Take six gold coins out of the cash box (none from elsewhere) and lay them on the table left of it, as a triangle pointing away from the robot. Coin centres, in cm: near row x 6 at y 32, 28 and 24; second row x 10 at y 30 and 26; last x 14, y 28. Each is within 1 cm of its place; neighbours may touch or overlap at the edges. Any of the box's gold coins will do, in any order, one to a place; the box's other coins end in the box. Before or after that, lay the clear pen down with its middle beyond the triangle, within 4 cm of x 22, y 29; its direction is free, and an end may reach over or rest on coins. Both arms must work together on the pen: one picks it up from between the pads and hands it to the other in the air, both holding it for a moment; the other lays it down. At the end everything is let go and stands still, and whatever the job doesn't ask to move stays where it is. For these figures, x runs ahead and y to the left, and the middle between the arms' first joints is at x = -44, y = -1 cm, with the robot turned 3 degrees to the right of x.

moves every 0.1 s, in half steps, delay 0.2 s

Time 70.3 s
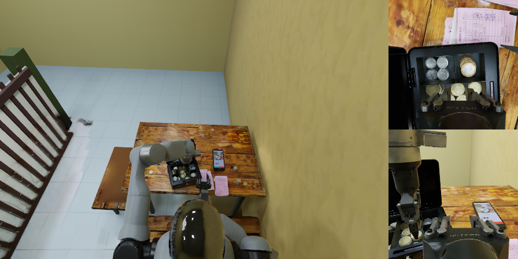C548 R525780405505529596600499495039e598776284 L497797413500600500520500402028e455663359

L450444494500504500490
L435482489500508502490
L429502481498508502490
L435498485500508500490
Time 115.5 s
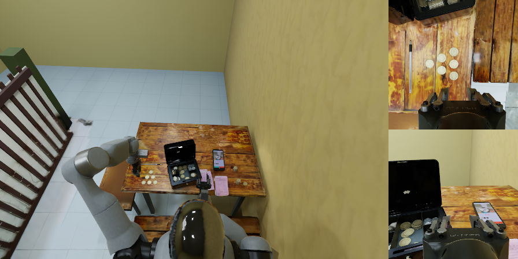C548 R525780405505529596600499495039e598776284 L423775396500600500503500400038e413639331

hold
hold
hold
hold
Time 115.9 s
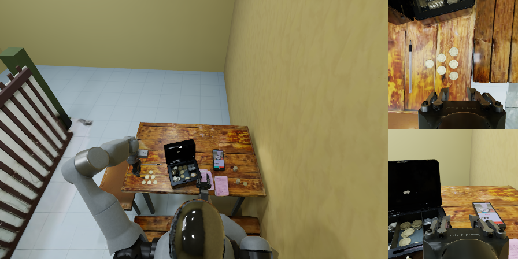C548 R525780405505529596600499495039e598776284 L423775396500600500503500400038e413639331

done
